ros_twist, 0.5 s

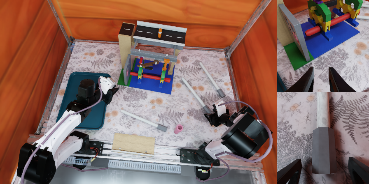R 252 -389 17, 59 37 -72, 53 -85 -1, 63. L 285 160 171, 67 -61 -42, -67 -74 0, 22. Camera -135 19 940, 47 2 -88, 8 -100 2

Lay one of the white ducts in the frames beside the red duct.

right_twist: {linear: {x: 0.000, y: -0.001, z: 0.000}, angular: {x: -0.01, y: 0.00, z: 0.00}}
right_gripper: {position: 0.000}
left_twist: {linear: {x: 0.000, y: 0.000, z: 0.000}, angular: {x: 0.00, y: 0.00, z: 0.00}}
left_gripper: {position: 0.022}
